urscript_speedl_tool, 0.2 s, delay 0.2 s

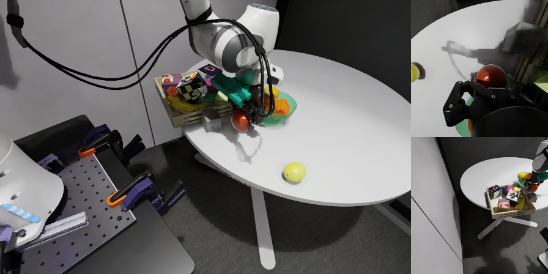R 137 457 532, 0 100 0, -52 0 85, 89. Camera 485, 2 71 71, 100 -2 0

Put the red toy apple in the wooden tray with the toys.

speedl(in_tool([0.003, -0.001, -0.001, 0.00, 0.00, 0.00]), a=5)
rq_move(152)
